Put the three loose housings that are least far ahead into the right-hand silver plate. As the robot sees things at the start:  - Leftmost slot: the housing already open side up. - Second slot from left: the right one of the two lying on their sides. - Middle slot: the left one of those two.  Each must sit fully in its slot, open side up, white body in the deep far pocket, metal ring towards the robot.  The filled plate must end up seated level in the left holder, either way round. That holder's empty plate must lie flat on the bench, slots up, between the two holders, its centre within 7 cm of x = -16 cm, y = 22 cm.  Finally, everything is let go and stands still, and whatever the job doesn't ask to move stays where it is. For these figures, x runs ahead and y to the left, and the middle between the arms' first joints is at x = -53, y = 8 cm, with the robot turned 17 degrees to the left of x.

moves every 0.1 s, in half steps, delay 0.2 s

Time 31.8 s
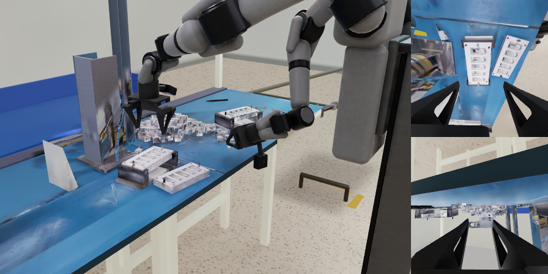C521 R520623552437543565427497431043e578536564 L461601518500600500586500449089e508519448

R505520487513488509490
R498510499507496504490
R496502503
R496498500e511506506
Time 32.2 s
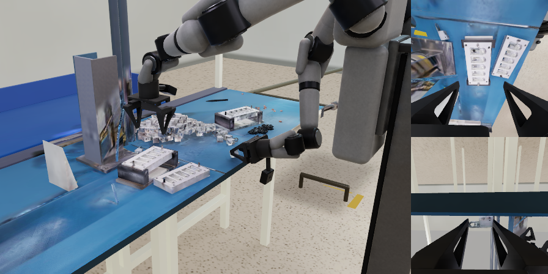C521 R523628548426531560437499423043e585548563 L461601518500600500586500449089e508519448

R497498496e511506506
hold
R504502500
hold
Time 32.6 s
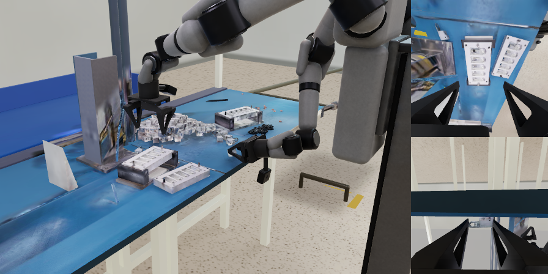C521 R522627548426529561436499423043e586549564 L461601518500600500586500449089e508519448

hold
hold
hold
R498504499
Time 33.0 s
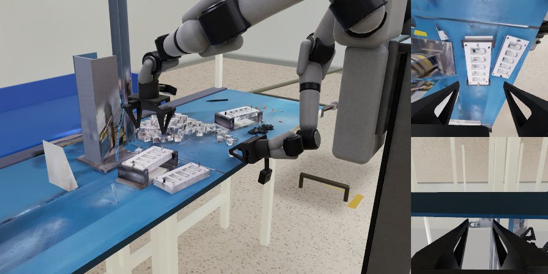C521 R522628548426529561437500423043e586549564 L461601518500600500586500449089e508519448

R500508500
R500512500
R499514502e527522505
R499512502e530522507
